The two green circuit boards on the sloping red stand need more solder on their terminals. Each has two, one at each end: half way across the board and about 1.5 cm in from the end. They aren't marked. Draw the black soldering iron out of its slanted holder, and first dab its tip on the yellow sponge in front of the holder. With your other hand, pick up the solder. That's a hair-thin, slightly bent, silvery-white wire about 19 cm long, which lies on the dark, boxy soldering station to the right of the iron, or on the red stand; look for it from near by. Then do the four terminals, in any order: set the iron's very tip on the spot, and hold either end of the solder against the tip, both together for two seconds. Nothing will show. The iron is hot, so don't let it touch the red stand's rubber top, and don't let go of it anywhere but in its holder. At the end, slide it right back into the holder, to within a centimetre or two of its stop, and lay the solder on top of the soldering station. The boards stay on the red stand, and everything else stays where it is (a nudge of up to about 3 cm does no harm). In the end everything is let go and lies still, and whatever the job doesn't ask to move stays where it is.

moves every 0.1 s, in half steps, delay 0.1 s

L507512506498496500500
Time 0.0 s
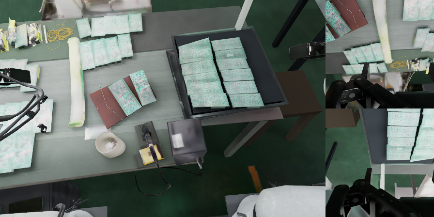C564 R591612343499585552400504492088e582574191 L410617326498587549400501494087e430575177

L514522509498492498500
L528542521497488497500
L536552524497484495500
L532546521497486497500
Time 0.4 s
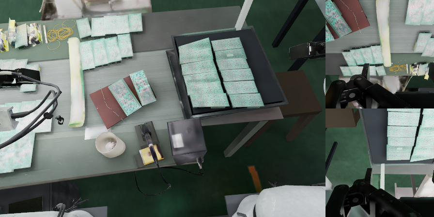C564 R591612343499585552400504492088e582574191 L413623329496588547401503487087e431573179

L530542523498486498500
L532546521497484497500
L539558527497484497500
L524538520498490498500
